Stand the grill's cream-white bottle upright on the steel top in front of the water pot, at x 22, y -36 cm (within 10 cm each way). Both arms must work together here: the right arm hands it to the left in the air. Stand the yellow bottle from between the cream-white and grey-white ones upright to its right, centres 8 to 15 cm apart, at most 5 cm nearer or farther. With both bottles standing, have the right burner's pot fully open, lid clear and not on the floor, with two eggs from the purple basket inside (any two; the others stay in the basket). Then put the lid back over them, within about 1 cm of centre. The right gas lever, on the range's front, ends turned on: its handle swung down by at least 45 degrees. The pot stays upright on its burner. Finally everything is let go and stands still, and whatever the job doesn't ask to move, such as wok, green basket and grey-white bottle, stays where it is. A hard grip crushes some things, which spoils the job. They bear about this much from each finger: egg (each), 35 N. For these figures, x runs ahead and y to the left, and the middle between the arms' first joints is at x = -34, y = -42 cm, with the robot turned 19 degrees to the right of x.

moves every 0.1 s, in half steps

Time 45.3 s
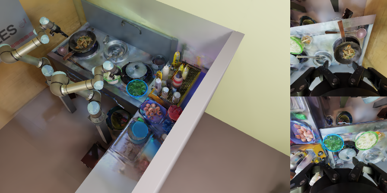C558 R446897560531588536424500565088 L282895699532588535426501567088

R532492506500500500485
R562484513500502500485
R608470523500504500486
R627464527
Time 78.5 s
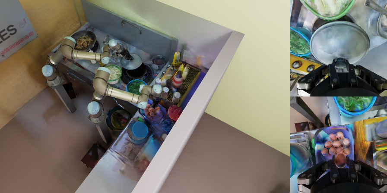C558 R522949504500600500565500576042 L459931649556582509484500599041

R392490602500446500500 L395438555500496500490
R395490600500446500500 L389446557500494500490
R401490606500448500500 L386462559500492500490
R405492613500448500500 L384472560500492500490
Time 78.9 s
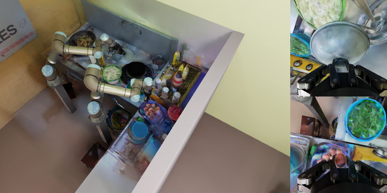C558 R503947523500600500536500593042 L439922659556582511481500598041

R419496623500448500500 L381482562500490500490
R429500629500450500500 L380486565500490500490
R446504637500452500500 L384488563500490500490
R455508641500454500500 L385490562500490500490
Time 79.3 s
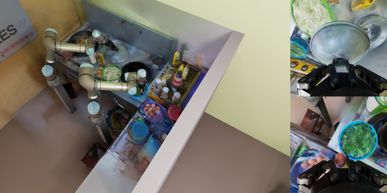C558 R490947546500600500505500600042 L417919671555582515474500597041

R473510646500456500500 L409492547500492500490
R481512648500458500500 L429494537500494500490
R487512649500460500500 L467498518
R486514648500460500500 L484502508
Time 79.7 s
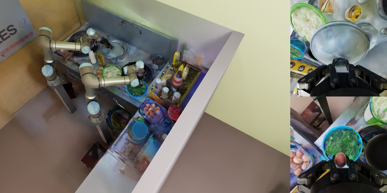C558 R486949573499600500478500598042 L406917677555582517471500596041

R486514648500460500500
R486514648502460499500
R486514648502460499500
R486514648500460500500
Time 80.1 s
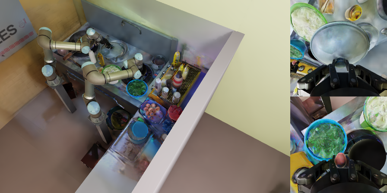C558 R483951600500600500454500589042 L406918677555582517471500596041

R486514648500458500500
R484516649500458500500
R484518649500460500500
R484518649500460500500
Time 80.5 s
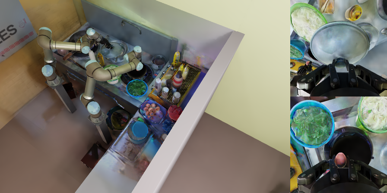C558 R480953627500600500433500574042 L406918677555582517471500596041

R486544633500464500500
R487572619500466500500
R491614576498480501500
R496634543500488500500
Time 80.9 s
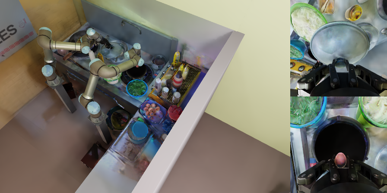C558 R478967645500600500421500561042 L406918677555582517471500596041

R499636510
R498622504
R497586502
R497562502
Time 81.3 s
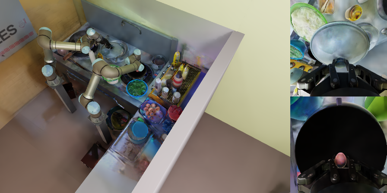C558 R478987646500600500420500560042 L406918677555582517471500596041

R499542503
R498542501
R498528501
R498516501
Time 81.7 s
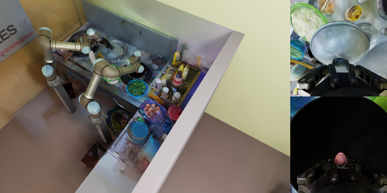C558 R478992646500600500420500560042 L406918677555582517471500596041

R498504501
R498504501
hold
hold
R500502500500500500507
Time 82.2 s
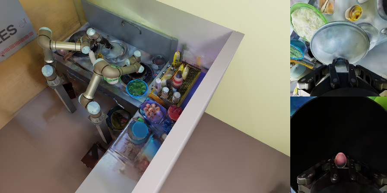C558 R478993646500600500420500560042 L406918677555582517471500596041

R500502500500500500507
R500500500500500500507
hold
hold
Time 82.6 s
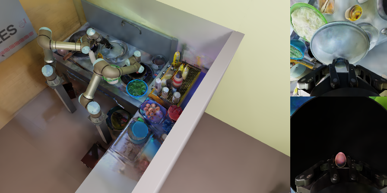C558 R478993646500600500420500560048 L406918677555582517471500596041

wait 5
R500468500
R500436500
R501386502
R502362503
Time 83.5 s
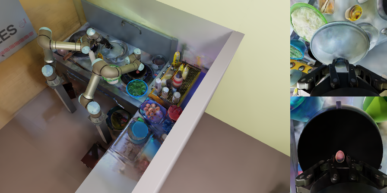C558 R478980646499600500420500560048 L406918677555582517471500596041

R503348486
R505352471
R511388423
R518420388
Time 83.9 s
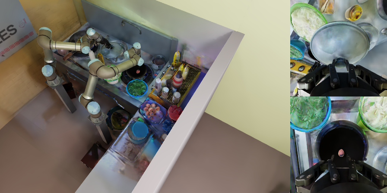C558 R479957638499600500420500560048 L406918677555582517471500596041

R518460355
R518472355
R518482350
R519482352
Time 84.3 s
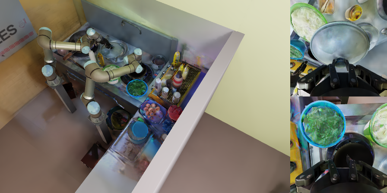C558 R482952611499600500420499560048 L406918677555582517471500596041

R518482350
R519484352
R518482350
R519484352
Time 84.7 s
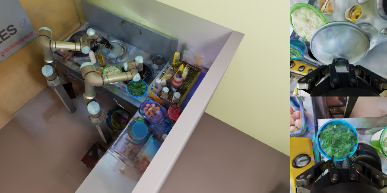C558 R485950584499600500420499560048 L406918677555582517471500596041

R518482350
R518484350
R521484351
R522486353
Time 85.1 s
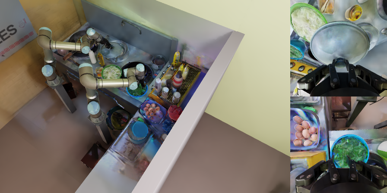C558 R488947557500600500420500560048 L406918677555582517471500596041

R538490356
R552494360
R578502372
R593506381
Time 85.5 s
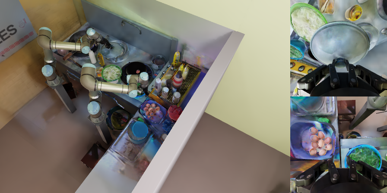C558 R498946532500600500420499560048 L406918677555582517471500596041

R612514400
R622516413
R627528424
R626534427
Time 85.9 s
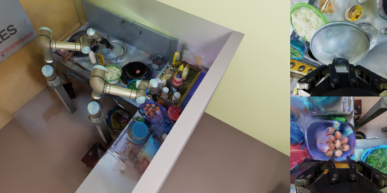C558 R520950517500600500420499560048 L406918677555582517471500596041

R595560444
R569578460
R531586481
R517578489
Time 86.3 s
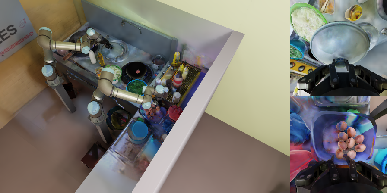C558 R531963510500600500420500560048 L406918677555582517471500596041

R502546496
R502520496
hold
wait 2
R500516496500494500500
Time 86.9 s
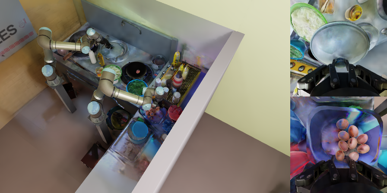C558 R532968510500600500420500560048 L406918677555582517471500596041

R497534495500488500500
R498542497500490500500
R499536498
R500532500
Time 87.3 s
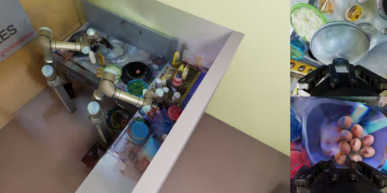C558 R531974509500600500417500556048 L406918677555582517471500596041

R500532500
R500522500500500500492
R500510500500500500493
R500502500500500500493
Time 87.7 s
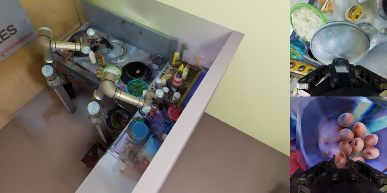C558 R531977509500600500417500556042 L406918677555582517471500596041

hold
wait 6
R500480500
R500460500
R500432500
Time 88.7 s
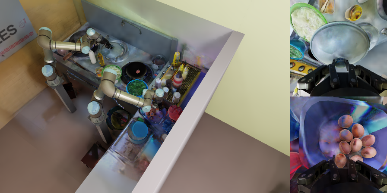C558 R531974509499600500417499556042 L406918677555582517471500596041

R502422499
R502428499
R500442500
R500466500
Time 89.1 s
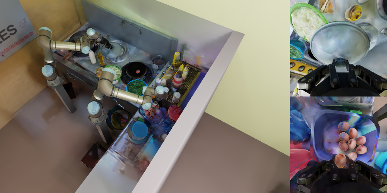C558 R531963509499600500417499556042 L406918677555582517471500596041

R500482500
R500494500
R500496500
R500496500
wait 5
R489472509
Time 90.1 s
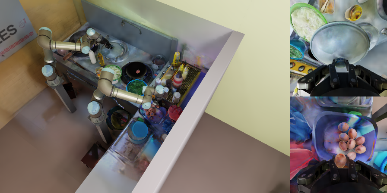C558 R531961509500600500417499556042 L406918677555582517471500596041

R478444518
R444426542
R415432557
R383456570500502500500
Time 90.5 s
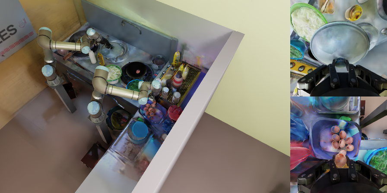C558 R520949517500600500417500556042 L406918677555582517471500596041

R376476570
R375492580
R383490589500502500500
R398496605
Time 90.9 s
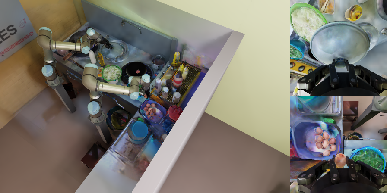C558 R498946532500600500418500557042 L406918677555582517471500596041

R410500617
R431508632498502501500
R446510637
R461514642
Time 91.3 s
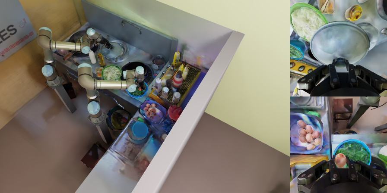C558 R486947555499600500419500558042 L406918677555582517471500596041

R468516642
R472516644
R472516644500502500500
R470516646
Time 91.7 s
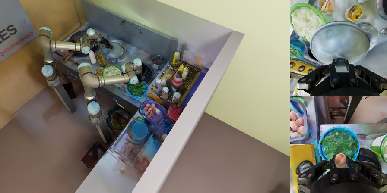C558 R480950582500600500419500559042 L406918677555582517471500596041

R470516646
R470516646
R470516646500502500500
R468520647
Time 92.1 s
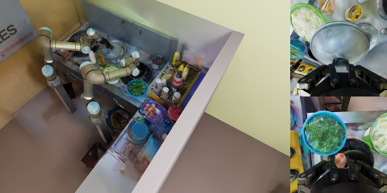C558 R475952608500600500420500560042 L406918677555582517471500596041

R468520647
R472548633
R472572618
R482614574
